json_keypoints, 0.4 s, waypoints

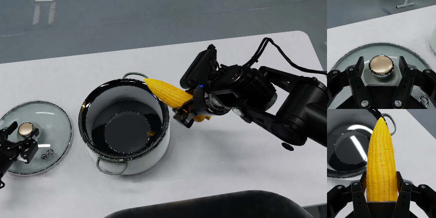R 475 -67 194, 39 38 -84, 80 -60 10, 54. L 484 368 59, 87 -34 -37, -36 -93 0, 66. Camera 93 -1 911, 45 -2 -89, -5 -100 0
{"right": {"points": [427.8, -112.7, 294.9, 445.3, -44.9, 190.6, 504.4, -89.1, 198.2]}, "left": {"points": [380.3, 408.6, 103.1, 468.6, 328.0, 58.8, 499.9, 408.1, 58.8]}}

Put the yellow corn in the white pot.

{"right": {"points": [420.2, -2.5, 285.7, 451.3, 60.5, 187.0, 478.0, 39.9, 188.0]}, "left": {"points": [380.3, 408.7, 103.0, 468.5, 328.1, 58.7, 499.8, 408.1, 58.8]}}
